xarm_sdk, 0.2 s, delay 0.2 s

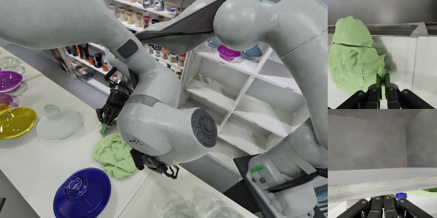R 269 115 14, -82 41 -41, -45 -89 1, 0. L 116 -18 29, 29 29 -91, -65 -64 -41, 9. Camera -112 2 538, 65 -21 -72, -20 -97 10
right.set_servo_cartesian([268.9, 115.4, 13.7, 179.3, 66.1, -27.6])
right.set_gripper_position(2)
left.set_servo_cartesian([116.4, -18.2, 29.1, -155.6, -0.1, -45.2])
left.set_gripper_position(89)

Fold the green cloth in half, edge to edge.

right.set_servo_cartesian([268.4, 112.7, 10.8, 178.5, 65.9, -27.8])
left.set_servo_cartesian([116.3, -16.6, 29.2, -155.3, 0.0, -45.3])
left.set_gripper_position(0)
